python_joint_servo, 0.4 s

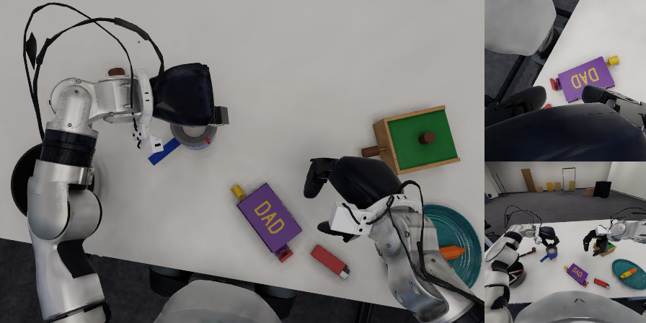R joints -109 -72 115 -23 57 28 16, 249 -88 181, -50 41 -76, 82 50 -27, 38, tips -20 57 120, -21 109 120, -53 46 56. L joints -60 41 -47 59 36 -72 -9, 346 127 129, -2 6 -100, 12 -99 -6, 23, tips 7 69 123, 13 108 122, 51 52 62. Camera 234 20 751, 10 2 -99, 22 -98 0
right.servo_j([-1.908, -1.260, 1.999, -0.409, 0.995, 0.481, 0.273])
right.gripper.move(0.038)
right.move_thumb(-0.020, 0.057, 0.120)
right.move_index(-0.021, 0.109, 0.120)
right.move_middle(-0.053, 0.046, 0.056)
left.servo_j([-1.053, 0.715, -0.824, 1.025, 0.629, -1.255, -0.164])
left.gripper.move(0.023)
left.move_thumb(0.007, 0.069, 0.123)
left.move_index(0.013, 0.108, 0.122)
left.move_middle(0.051, 0.052, 0.062)

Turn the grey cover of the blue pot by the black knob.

right.gripper.move(0.044)
right.move_index(-0.021, 0.108, 0.120)
left.servo_j([-1.097, 0.658, -0.843, 0.997, 1.004, -1.491, 0.284])
left.gripper.move(0.000)
